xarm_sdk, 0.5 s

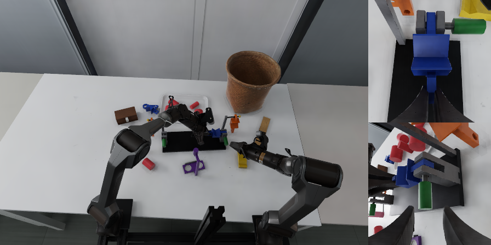R 321 -188 90, 57 69 -45, 10 -60 -79, 31. L 383 -64 80, 9 -59 -80, -99 -14 -1, 8. Camera -141 24 937, 56 2 -83, 6 -100 2
right.set_servo_cartesian([321.3, -187.9, 89.7, -119.9, -24.2, -26.3])
right.set_gripper_position(266)
left.set_servo_cartesian([383.2, -64.0, 79.8, -179.6, -36.7, -82.4])
left.set_gripper_position(65)

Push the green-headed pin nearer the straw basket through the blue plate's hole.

right.set_servo_cartesian([320.3, -185.0, 91.3, -119.1, -23.4, -25.1])
right.set_gripper_position(271)
left.set_servo_cartesian([383.0, -63.8, 79.8, -179.7, -36.7, -82.4])
left.set_gripper_position(0)
